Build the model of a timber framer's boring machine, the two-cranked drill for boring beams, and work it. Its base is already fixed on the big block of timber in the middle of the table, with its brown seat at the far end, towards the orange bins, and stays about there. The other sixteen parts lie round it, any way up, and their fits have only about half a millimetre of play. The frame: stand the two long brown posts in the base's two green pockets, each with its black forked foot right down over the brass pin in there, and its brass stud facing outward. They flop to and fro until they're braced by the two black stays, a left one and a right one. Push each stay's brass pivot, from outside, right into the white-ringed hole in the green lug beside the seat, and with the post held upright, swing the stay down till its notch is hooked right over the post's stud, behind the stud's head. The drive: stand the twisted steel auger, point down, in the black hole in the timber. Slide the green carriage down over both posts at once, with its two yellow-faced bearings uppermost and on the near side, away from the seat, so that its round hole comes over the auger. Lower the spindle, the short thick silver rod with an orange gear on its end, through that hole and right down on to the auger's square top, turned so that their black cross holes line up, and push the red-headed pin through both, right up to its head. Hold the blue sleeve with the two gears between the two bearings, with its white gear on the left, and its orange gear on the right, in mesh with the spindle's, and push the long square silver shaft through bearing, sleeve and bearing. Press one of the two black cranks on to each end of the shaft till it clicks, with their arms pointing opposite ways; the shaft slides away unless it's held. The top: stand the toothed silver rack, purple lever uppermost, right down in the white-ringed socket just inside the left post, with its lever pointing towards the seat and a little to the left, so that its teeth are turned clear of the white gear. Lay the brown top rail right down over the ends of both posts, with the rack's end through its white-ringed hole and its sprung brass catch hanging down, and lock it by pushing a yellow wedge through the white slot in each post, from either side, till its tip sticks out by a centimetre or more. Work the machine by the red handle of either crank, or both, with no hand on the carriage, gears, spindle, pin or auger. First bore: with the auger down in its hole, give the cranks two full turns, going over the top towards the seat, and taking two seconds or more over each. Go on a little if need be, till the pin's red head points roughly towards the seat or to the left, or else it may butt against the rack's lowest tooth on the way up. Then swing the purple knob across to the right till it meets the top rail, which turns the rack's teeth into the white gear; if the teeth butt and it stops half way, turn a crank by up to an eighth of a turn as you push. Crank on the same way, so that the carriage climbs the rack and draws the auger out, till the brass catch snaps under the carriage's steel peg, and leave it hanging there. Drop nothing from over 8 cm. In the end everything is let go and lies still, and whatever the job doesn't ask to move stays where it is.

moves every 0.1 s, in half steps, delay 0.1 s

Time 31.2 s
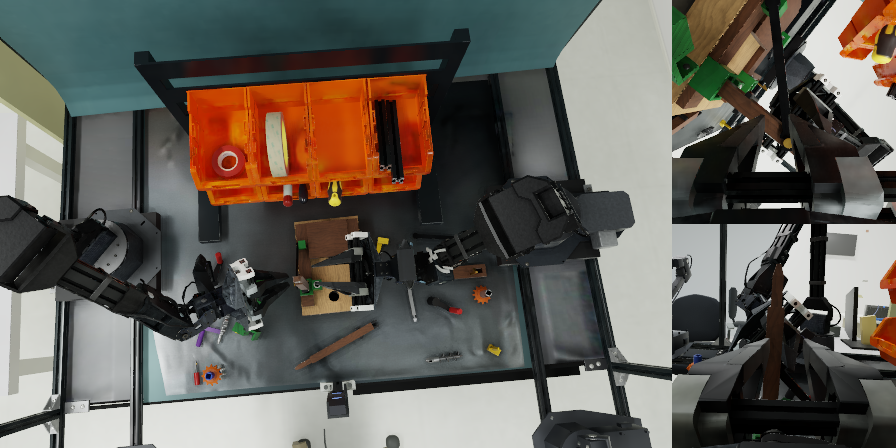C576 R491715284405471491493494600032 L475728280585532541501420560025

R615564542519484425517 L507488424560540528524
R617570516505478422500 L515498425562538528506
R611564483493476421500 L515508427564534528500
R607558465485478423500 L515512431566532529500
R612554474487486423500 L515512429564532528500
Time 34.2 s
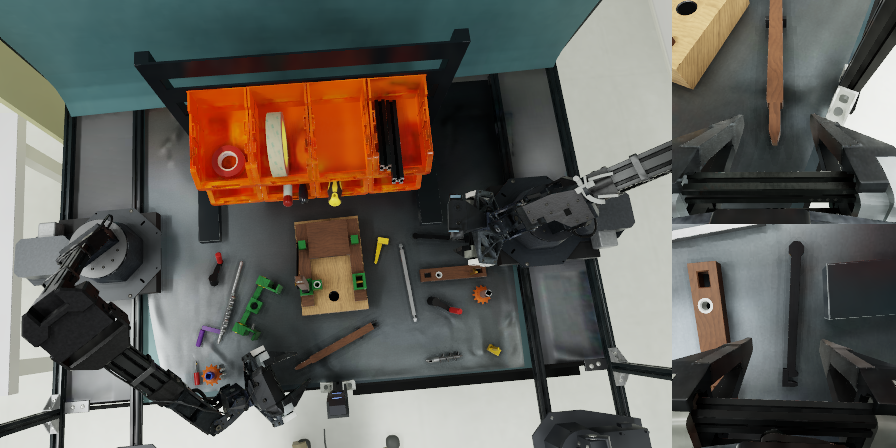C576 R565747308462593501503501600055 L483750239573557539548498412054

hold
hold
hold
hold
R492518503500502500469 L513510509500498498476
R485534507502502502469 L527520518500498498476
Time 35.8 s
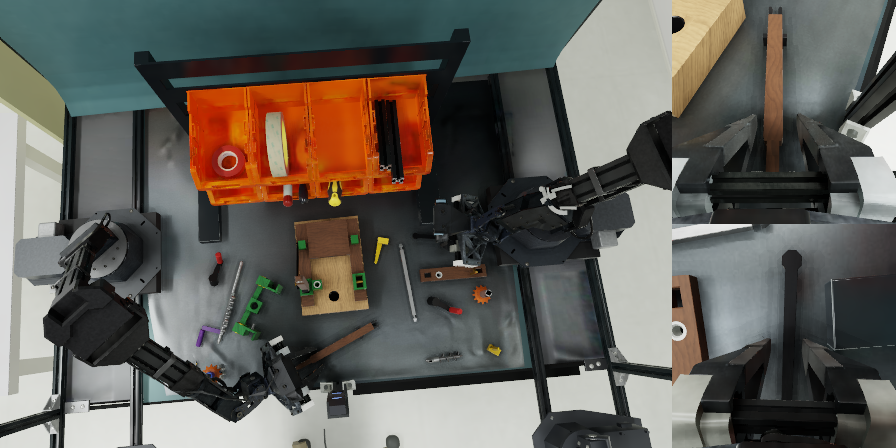C576 R560758309462592502503500600024 L492754243573556538548497413032

L498516504
L500508504
hold
hold
hold
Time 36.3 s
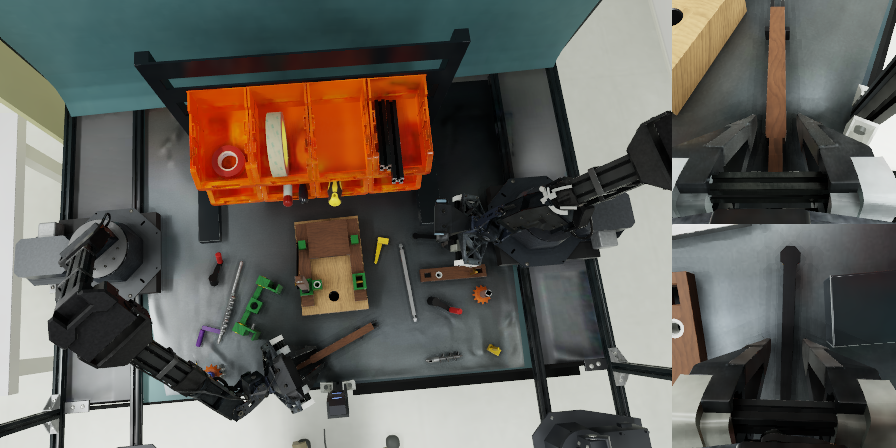C576 R561759309462593502504499600024 L491756244573556539549498413032

hold
hold
hold
R498500500500502500475 L500502498500500500468
R498500500500502500475 L500502500500500500468
R498500500500500500489 L498502500500500500482
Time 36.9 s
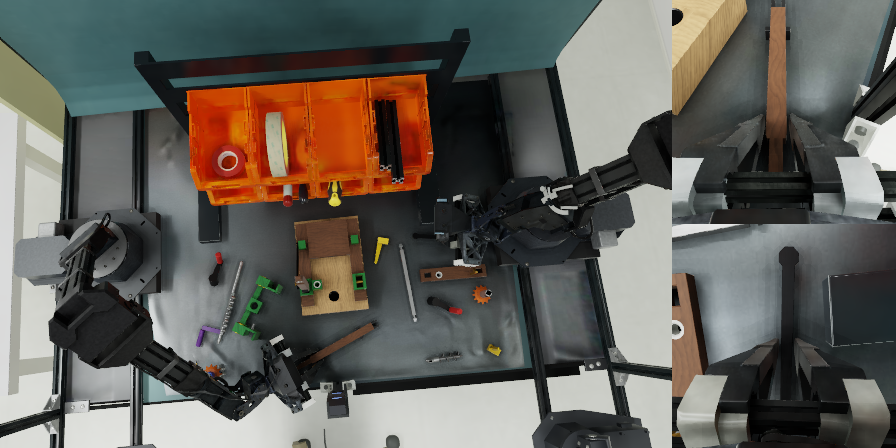C576 R561758309462592502505500600009 L491756244573556539549498413017

R498500500500498500493 L500500500500500500485
R498500500500500500493 L498500498500500500485
R498500498498500500493 L498500500500500500485
hold
hold
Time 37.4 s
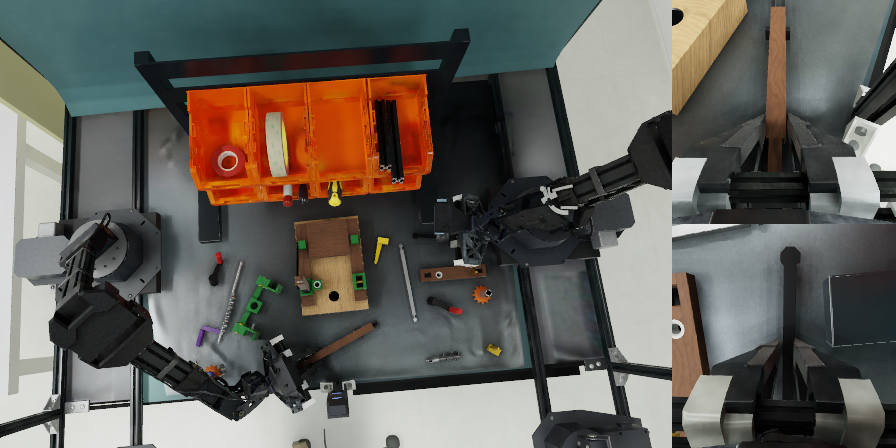C576 R561758309462592502504500600007 L491756244573556539549498413015

hold
hold
hold
R494490500500500502493 L500462502
R488480499 L500424502498500498490
R482456493502498506493 L497384510506506496490
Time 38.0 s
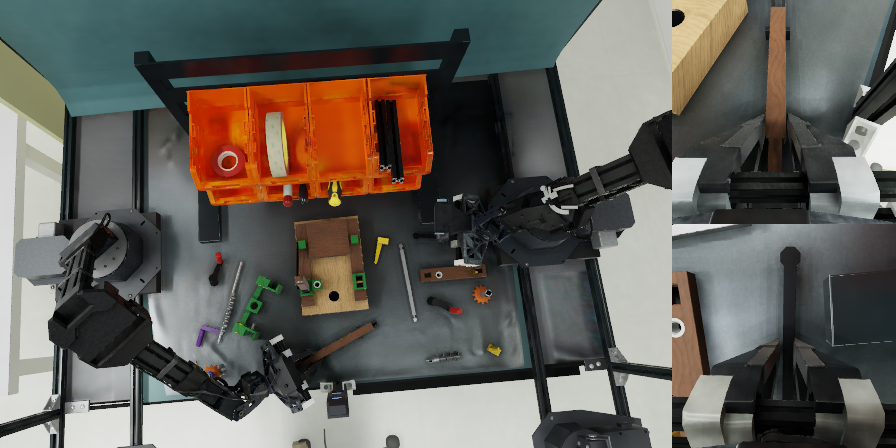C576 R561758309462593502503499600007 L491754244573556540549499413015

R481438487501498508493 L495366516514512497490
R454414467505494520493 L494356530524518498490
R431398451508492531493 L495348542528522498490
R418392434507490543493 L502344554530522496490
R415390428507488549493 L510346563528522496490
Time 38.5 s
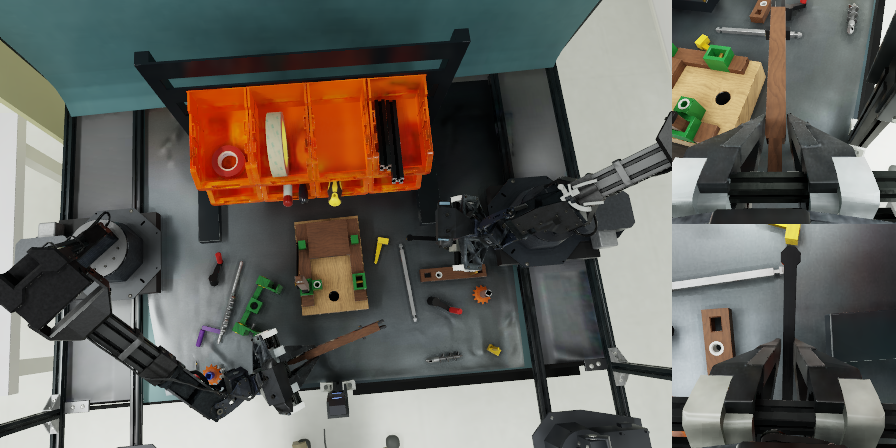C576 R553743304451587504502496600007 L491726248578550538536513408015

R425394423501486550493 L526344558527524488490
R433394419497486550493 L539342547525530482490
R449404426491488543493 L553342524532540476490
R460414433489490537493 L560340502536550470490
R475442458492494526493 L562354472542558469490
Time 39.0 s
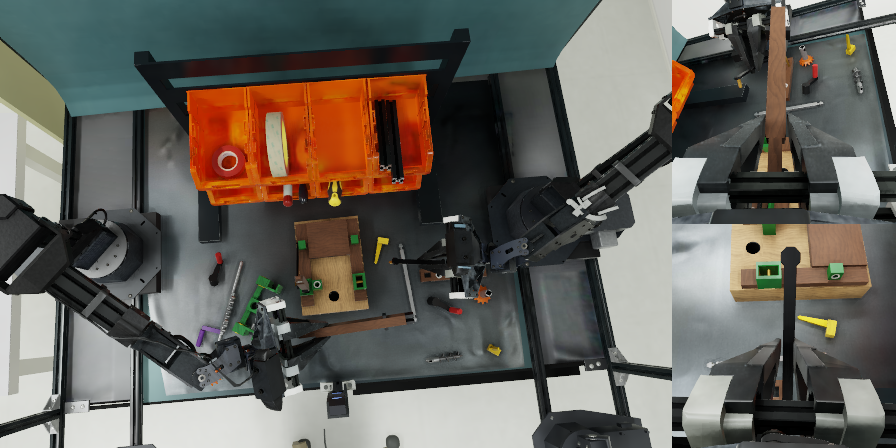C576 R540723289426567498497499600007 L499695257590534528516534407015

R484464477497496514493 L561366452546560469490
R489478491499498508493 L556404436552560475490
R492484493 L553432431557558480490
R492486495 L545456435561556484490
R494486494 L538470436563552486490
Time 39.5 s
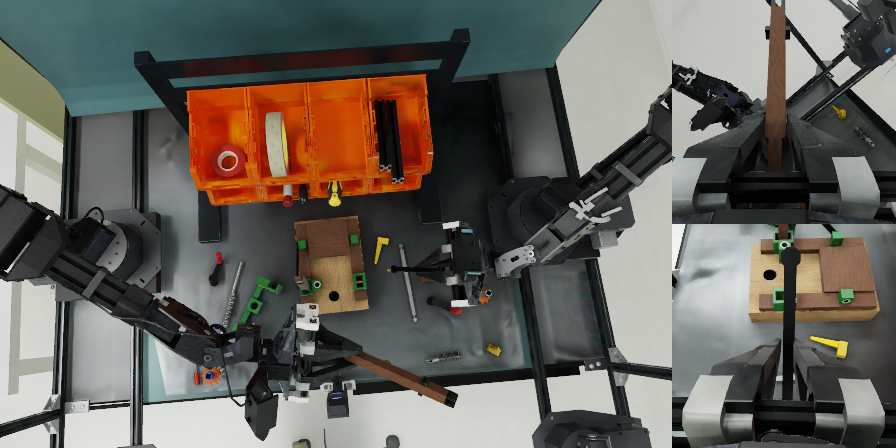C576 R539719285421562496495500600007 L511674246599513492485568428015

R494488496 L530480446565550486490
R496492498 L523488453567548488490
R498496498 L520500469569544491490
L518508477569542493490
L515522491569538495490
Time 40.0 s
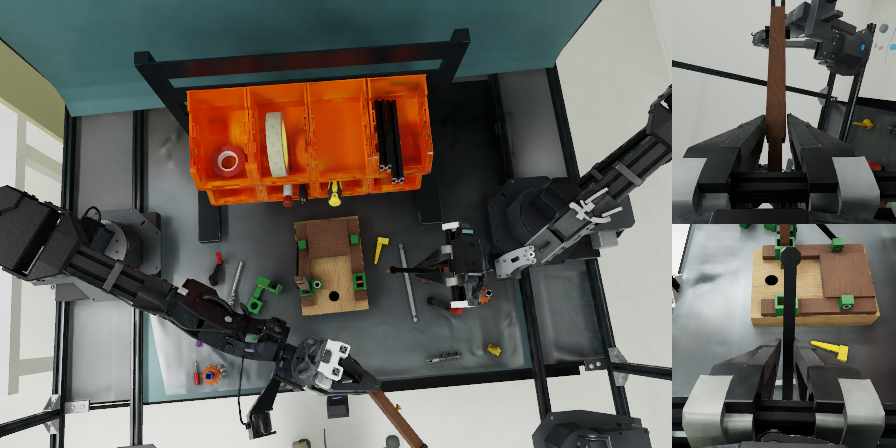C576 R538718285421561495495501600007 L516673235591518462473595482015

L512528501568536497490
L511538519570534501490
L510540533572532503490
L509546551574530505490
L508548563574528507490
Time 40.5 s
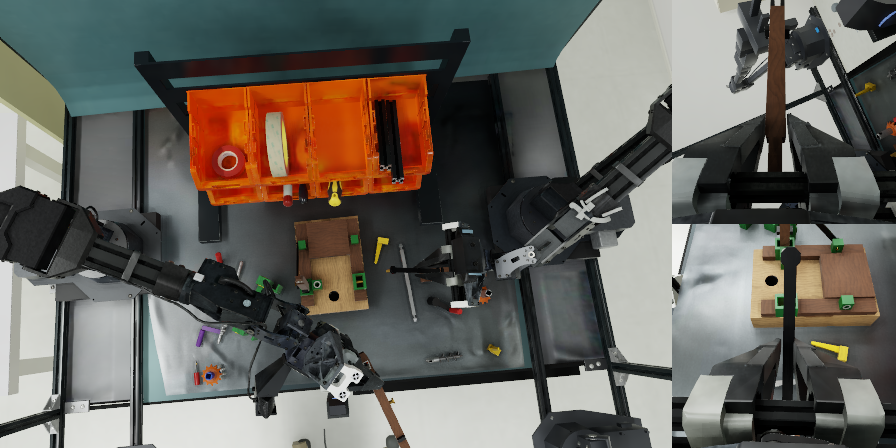C576 R538718285421561495495501600007 L517682238578543454478587544015

L505550578573524511490
L502550592573522513490
L499544610575518517490
L496540622575516521490
L491532634572512525490
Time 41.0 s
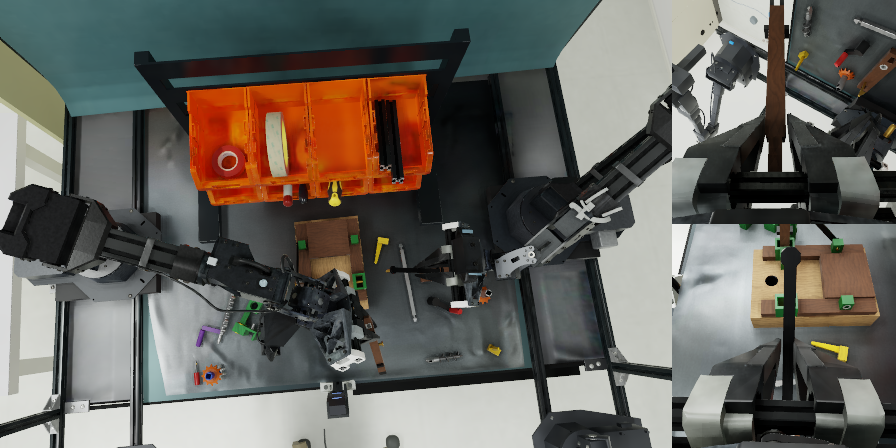C576 R538718285421560495495501600007 L516695258564573475484544589015

L485528639570510527490
L489536609553504522490
L493550576535502514490
L498538534516502507490
L497524510506502504490
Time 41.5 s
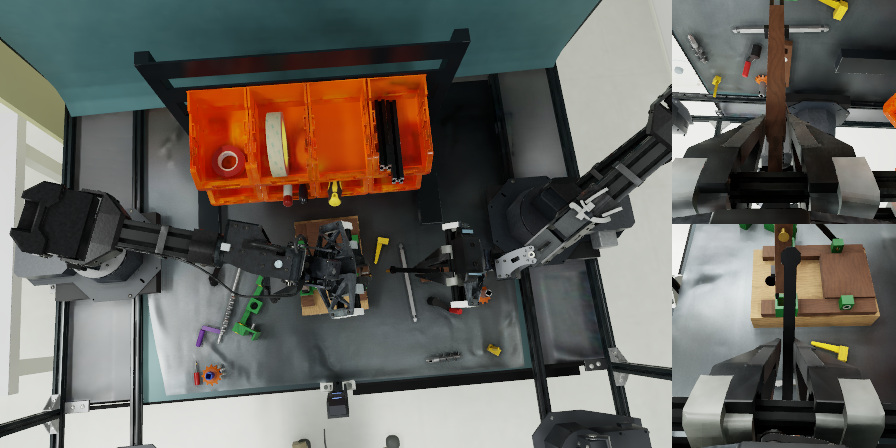C576 R538718285420560495495501600007 L513703282551586506486501599015

L498510500
L498508498
L498508498
L498508498
L498506498
L498504498
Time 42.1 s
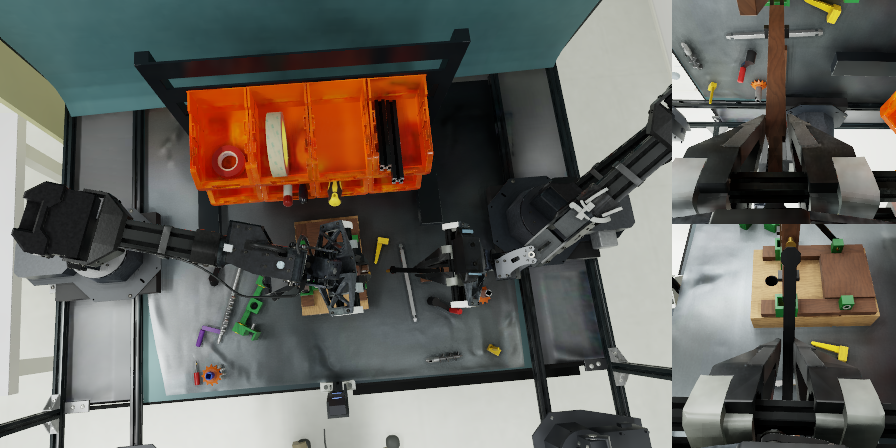C576 R538718285420560495495501600007 L513705283550586507487500599015

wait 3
L500504498
L502508496
L502508498
L502506498
L500506498
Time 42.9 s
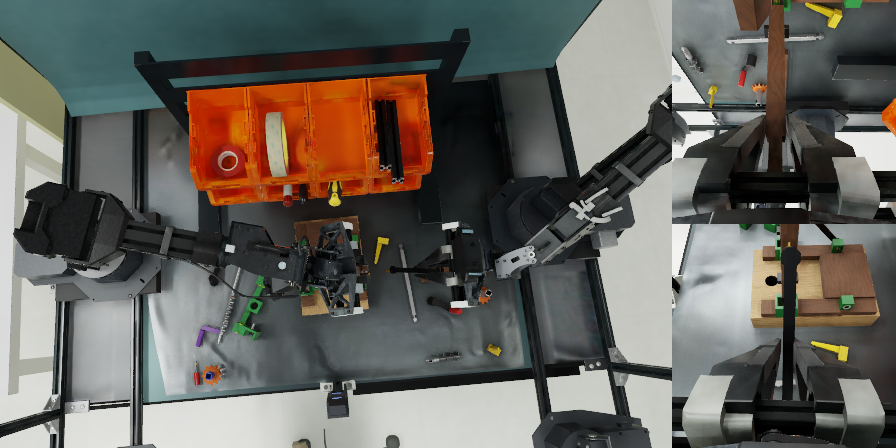C576 R538718285420560495495501600007 L513707282549587507487500599015

L500506498
hold
L502502498
L502502498
L500504498
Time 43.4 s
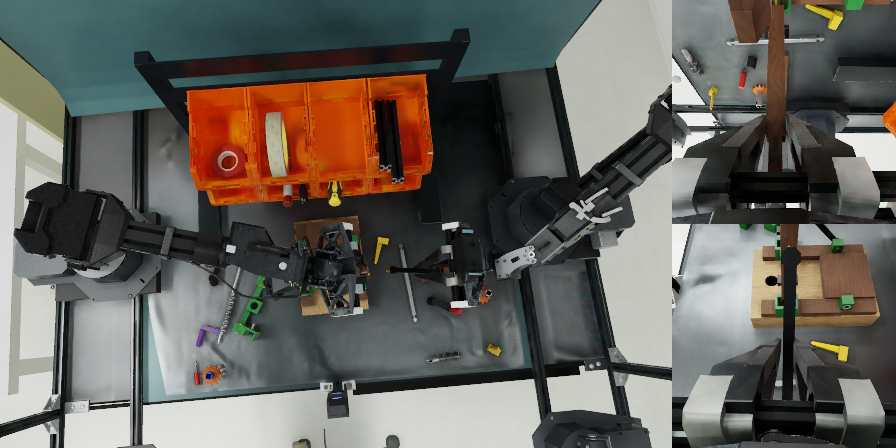C576 R538718285420560495495501600007 L513708282549587507487500599015

L500502498
L500504498
L500504498
hold
hold
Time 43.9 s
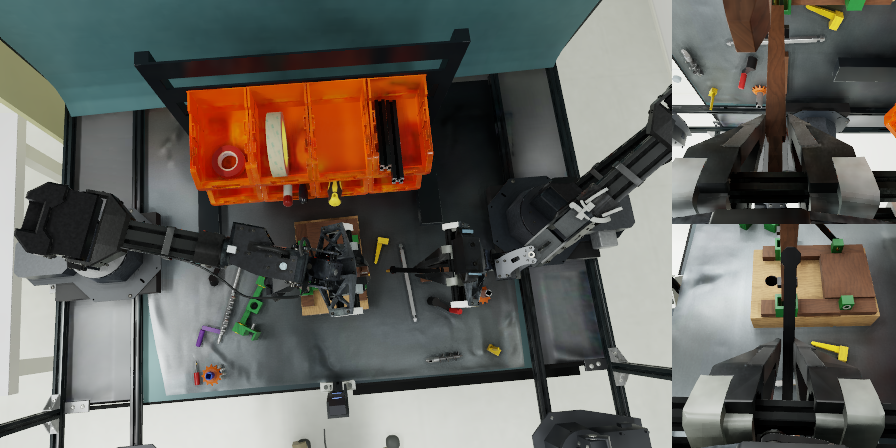C576 R538718285420560495495501600007 L513708282550587507487500599015

hold
hold
hold
hold
L500506498
L500512498
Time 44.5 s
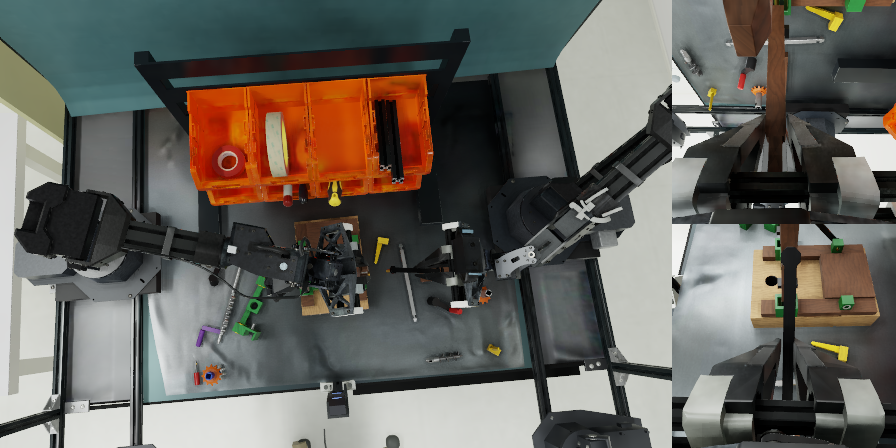C576 R538718285420560495495501600007 L513709282549587507487500599015

L500510498
L500508498
L500514498
L500510498
L500512498
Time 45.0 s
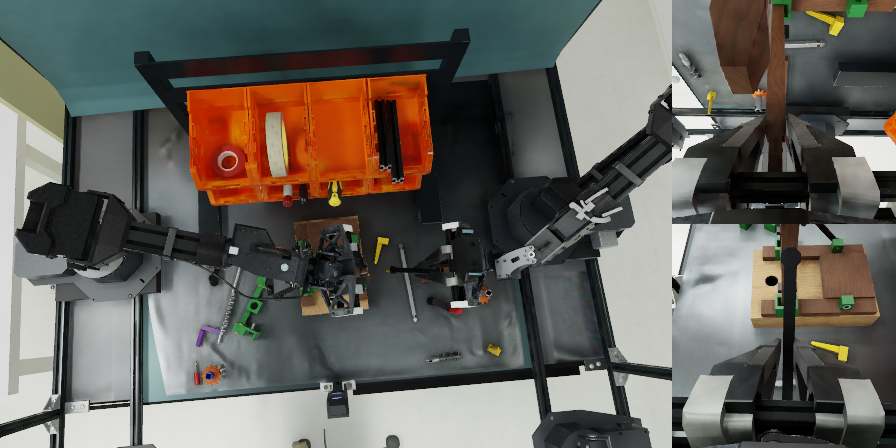C576 R538718285420560495495501600007 L513711282549587507486500599015

L500512500
L500510498
L500510498
L500514500
L500512498
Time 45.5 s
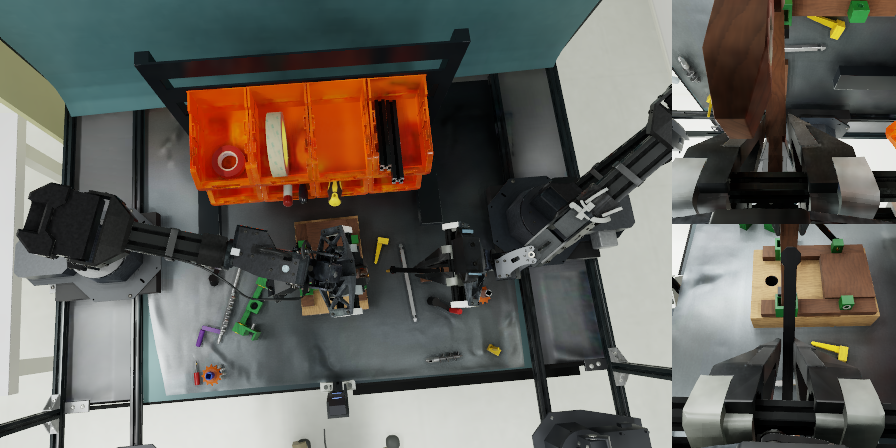C576 R538718285420560495495501600007 L513713282550586507486500599015

L500500500
L500500500
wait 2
R510524495491502489493
R521554491484506477493
R532572478470510466493
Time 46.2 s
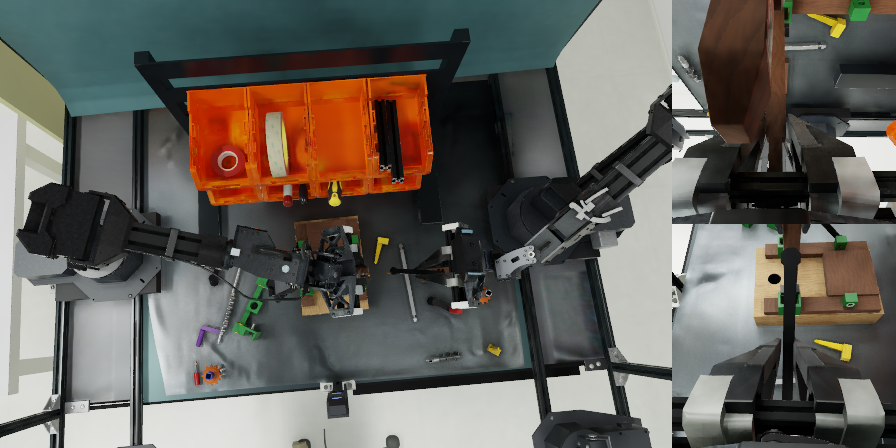C576 R539719283422562493495504600007 L513713282550586507487500599015

R540580471461514461493
R545578457449518456493
R545576451443522454493
R542564449439528456493
R538554448439532458493
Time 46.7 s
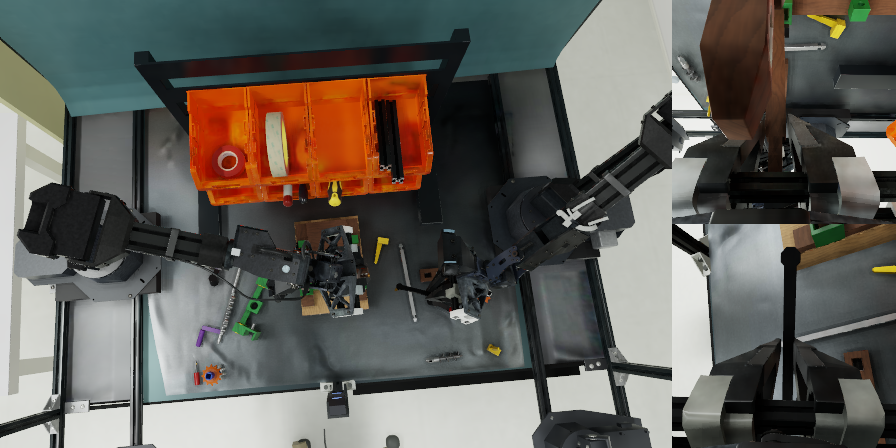C576 R546733273441576475511539591007 L513713282550586507487500599015

R527540452438536462493
R519530453438538464493
R507518460438542470493
R498514468440544472493
R485506479439548476493
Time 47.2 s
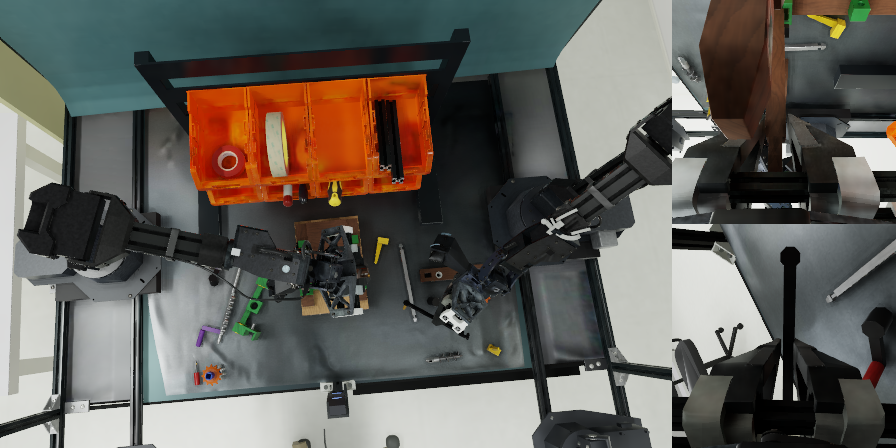C576 R550738261451572452546569556007 L513713282550586507487500599015

R475500488441552478493
R462496505443558484493
R455496517445560486493
R445496536449564491493
R440496550452566495493
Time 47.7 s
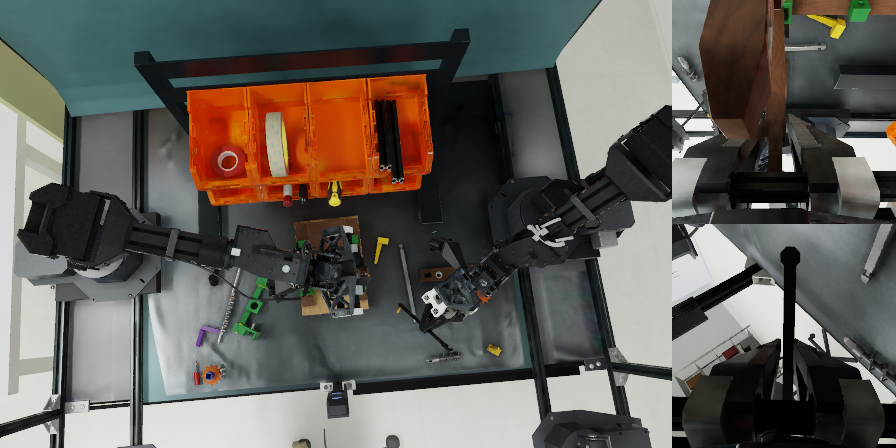C576 R542736258438555444567574500007 L513713282550586507487500599015

R441496570456568499493
R442496586458570503493
R447496607463574508493
R452494619467576512493
R463494632473576516493
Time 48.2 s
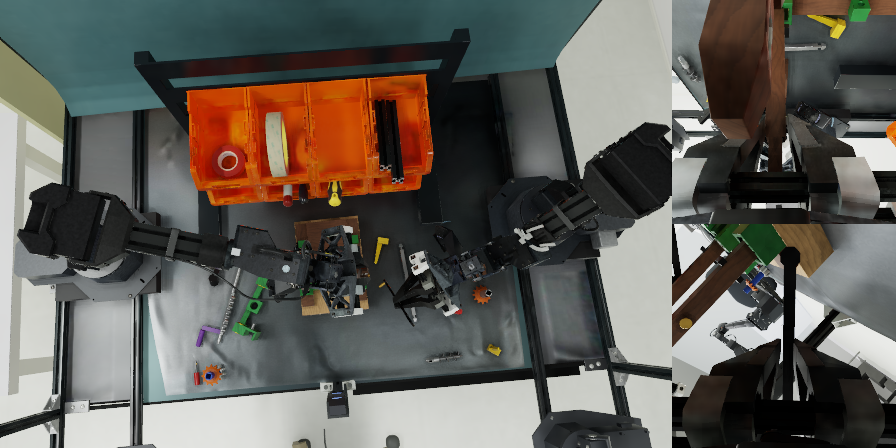C576 R529734273414538466551565443007 L513713282550586507487500599015

R471494638479574519493
R462494612489556515493
R450496581495540512493
R463498546498522506493
R484500525500512504493
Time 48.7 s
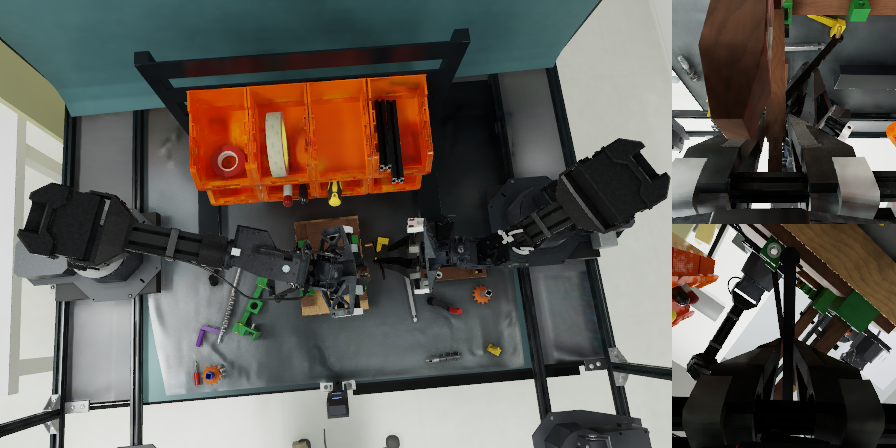C576 R519732293403525499516558420008 L513713282550586507487500599015

R499500514
R503500512
R503500510
R503502510
R503502508
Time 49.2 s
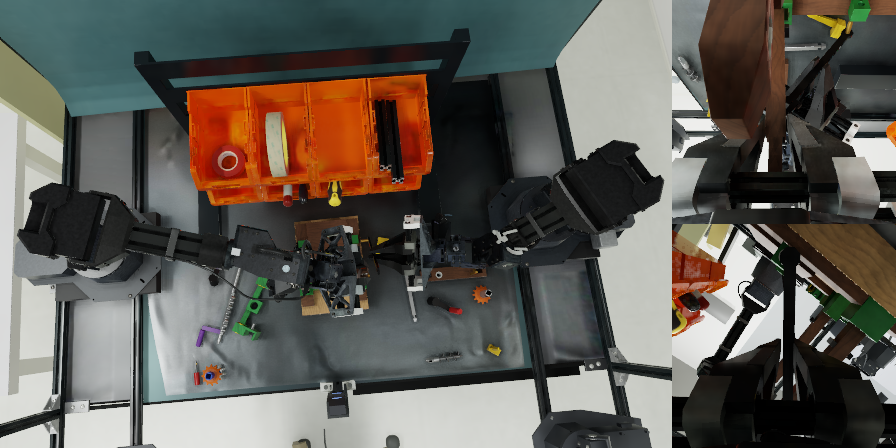C576 R517732295403524502512558420008 L513713282550586507487500599015

R504502506
R504502504
R502502504
R502502502
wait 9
R500500496
R499500490
R499500490
R499498488
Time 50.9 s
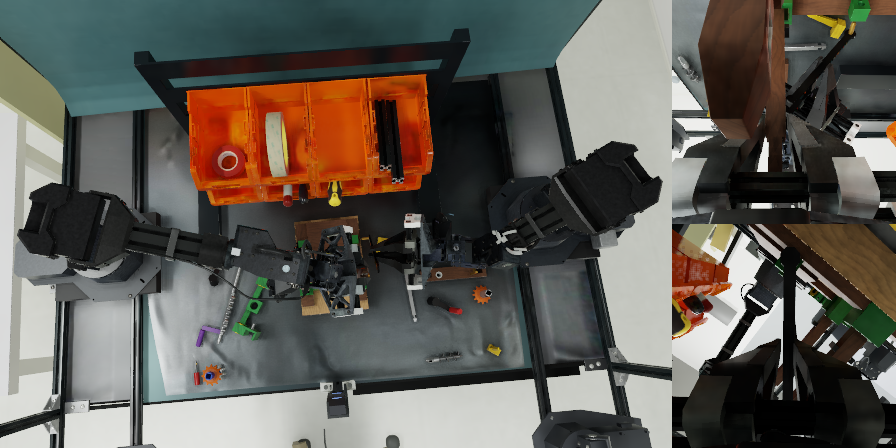C576 R517732296403524504511559420008 L513713282550586507487500599015

R497498490
R496498496498500502493
R494496502498502504493
R494496504
R494496502
